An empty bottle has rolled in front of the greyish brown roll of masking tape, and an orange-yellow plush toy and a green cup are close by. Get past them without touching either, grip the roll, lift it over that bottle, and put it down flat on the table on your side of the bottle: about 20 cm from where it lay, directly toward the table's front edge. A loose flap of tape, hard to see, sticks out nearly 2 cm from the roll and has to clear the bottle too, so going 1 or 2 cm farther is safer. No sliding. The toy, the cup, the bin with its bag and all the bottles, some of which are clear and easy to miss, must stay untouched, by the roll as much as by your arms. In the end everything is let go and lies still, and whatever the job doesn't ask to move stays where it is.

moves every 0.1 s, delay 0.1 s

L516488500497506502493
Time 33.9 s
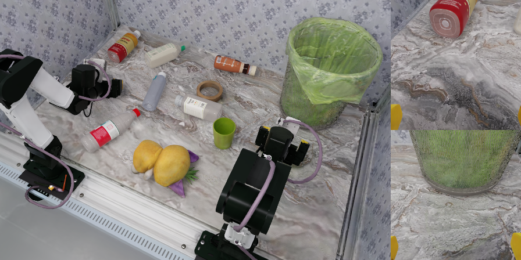C553 R569697394547539579586497450093 L415705467513543589599503484094

L532476500493512504493
L548462502491518505489
L558451504491522505492
L553467499489521507489
L547485493486519509492
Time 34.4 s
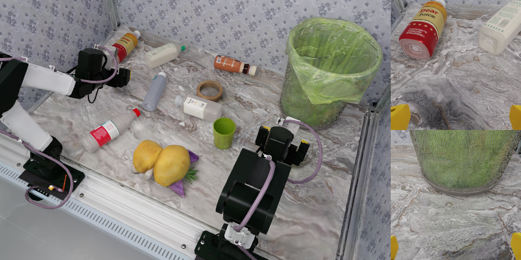C553 R569697394547539579586497450093 L431691470527548583594505467076

L543495490486517509500
L529501492489512507500
L530504494490512507492
L534505495490512507492
L546500498491514506500
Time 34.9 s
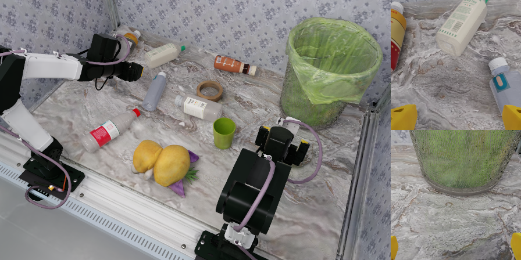C553 R569697394547539579586497450093 L443689468535560572588506453067

L538496499494512504500
L536499498494511504493
L537503498494511504493
L546505499493513505500
L538504498495511504500
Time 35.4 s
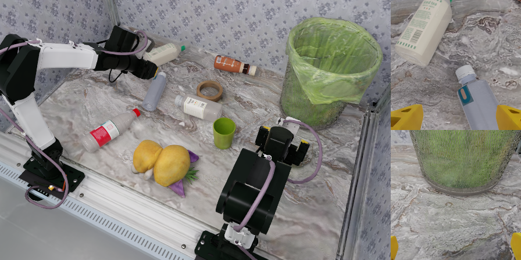C553 R569697394547539579586497450093 L458690468541567562580506440058

L537504498495511503494
L538506497495511504494
L546507499494512504500
L537506497495510503500
L536508496494510503493
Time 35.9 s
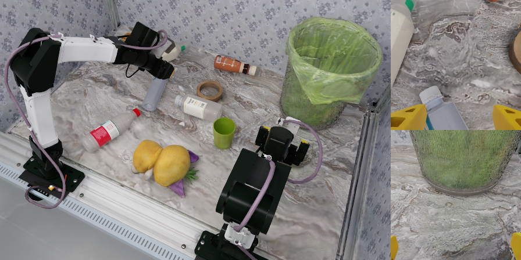C553 R569697394547539579586497450093 L476692468547572551571504430053

L536509496494510504493
L543509498494511504500
L536509495495510504500
L530509494494510504494
L524508495495509504494
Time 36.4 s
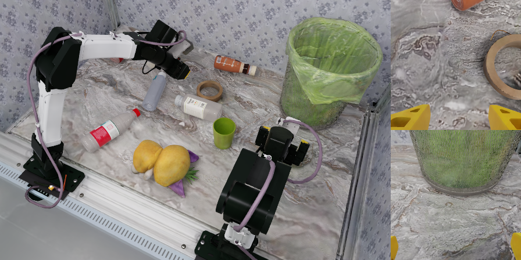C553 R569697394547539579586497450093 L488695468549576543564502423045

L524507496495508503500
L521508495496507503500
L519508493496507503500
L516508494496506503500
L514507495497505502500
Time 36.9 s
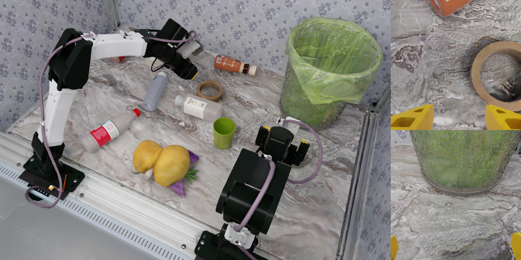C553 R569697394547539579586497450093 L495696468550578537559500420041

L513506495497505502500
L513506495497505502500
L514505495497505502500
L511505495498505502500
L508505495498504502500
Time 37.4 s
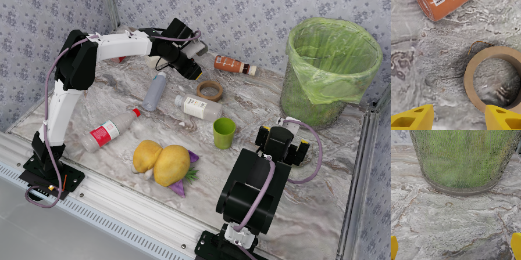C553 R569697394547539579586497450093 L499697468550579534557499418041

L505505495498504502500
L505504496499503501500
L506504496499503501500
L506504497499503501500
L505503497
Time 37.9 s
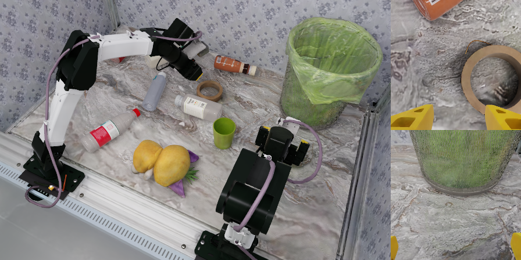C553 R569697394547539579586497450093 L500698468550580533556499417041

L503503497
L501501498
hold
hold
hold
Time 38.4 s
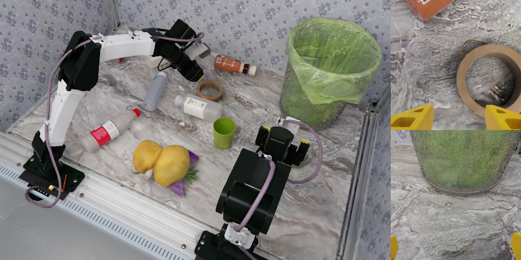C553 R569697394547539579586497450093 L501698467550581531554499416041

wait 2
L508508505499500502500
L516517509498500503500
L519526510497500505500
L513532505496499506500
L507529502496499507500
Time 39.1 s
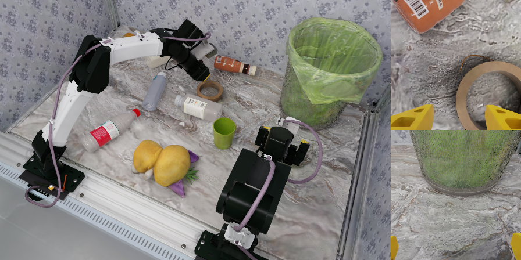C553 R569697394547539579586497450093 L507703471549582530553499415041

L501523501497499506500
L499517502498498504500
L496515502499498503500
L497511502499498503500
L497510502500498502500
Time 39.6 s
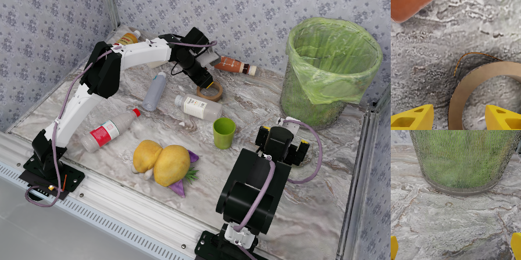C553 R569697394547539579586497450093 L509712470545585526553498415041

L497510502
L496511502500498502500
L496511502500498502500
L496513502500498502500
L496515502500498502500
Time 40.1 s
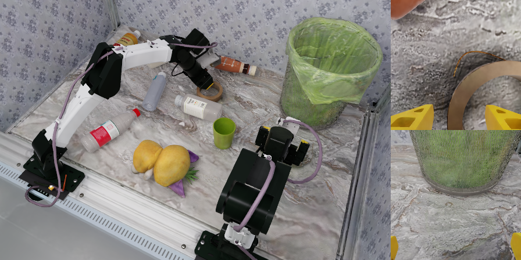C553 R569697394547539579586497450093 L509713470545586526553498415041

L497514502
L497512502
L497510502
L497509502
L497509502
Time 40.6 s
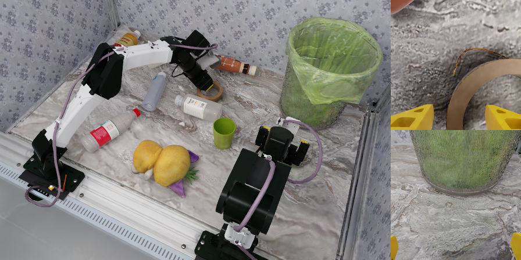C553 R569697394547539579586497450093 L509714470544586525553498415041

L497508502
L497508502
L498505502
L499502503
L499501502
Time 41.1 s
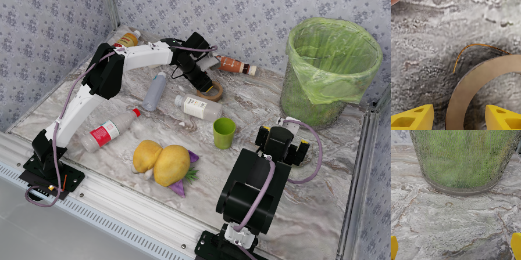C553 R569697394547539579586497450093 L509716470544586526553498415041

L499501501
L499502501
hold
hold
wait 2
L500499500500500500460
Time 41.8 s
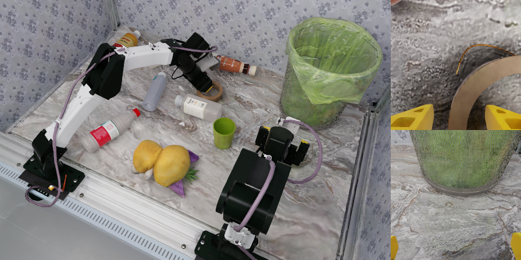C553 R569697394547539579586497450093 L508717471543586526554499416041

L500499500500500500460
L500499500500500500483
L500499500500500500483
L500498500500500500483
L500490500
L500481500501500498490
L500463500503500496490
L501447501504500494490
L501427501506500491490
L501428501506500491490
L502411502508500487490
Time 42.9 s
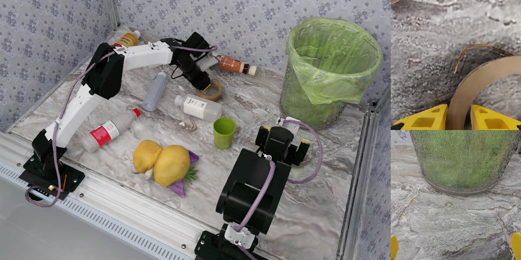C553 R569697394547539579586497450093 L508713470544586527554499416018

L502423502507500489490
L501440500505500491490
L500456499504500494490
L499464499503500495490
L499465500502500495490
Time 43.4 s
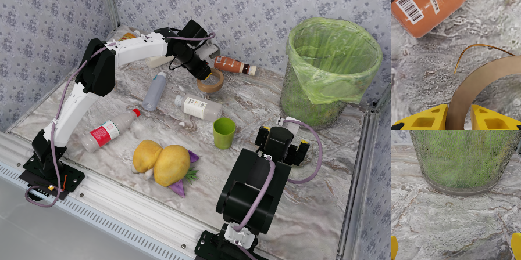C553 R569697394547539579586497450093 L509702471548582530554499416018

L499465499502500495490
L500466499503500495490
L502468500503501495490
L502478501502501496490
L501493501
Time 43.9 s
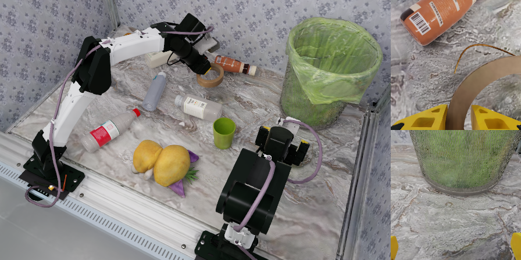C553 R569697394547539579586497450093 L509693471552579533554500416018

L502504499
L502507498
L502506499
L501506500
L501506500
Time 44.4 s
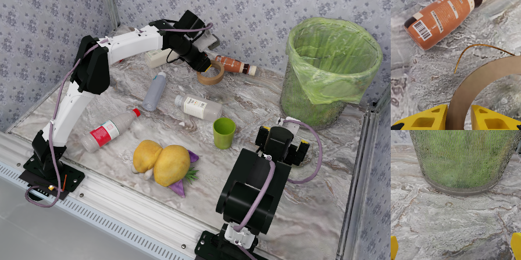C553 R569697394547539579586497450093 L509692470552579532554499416018

L501506500
L501506500
L501506501
L501505501
L501505501
L500506501
L500506500
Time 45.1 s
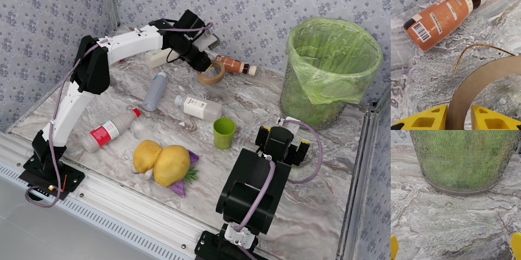C553 R569697394547539579586497450093 L509692470553579532553499415018

L500506500
L494495488
L488484476499500502490
L481479465
L479463459501499501490
L480451457503499499490
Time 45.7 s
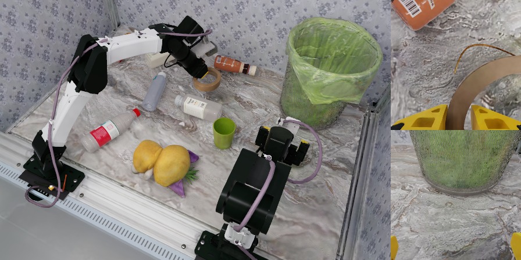C553 R569697394547539579586497450093 L505696465548583528553498415018

L485453469504498497490
L480468470502497499490
L475483468501496502490
L471490461500496503490
L479486469501496501490
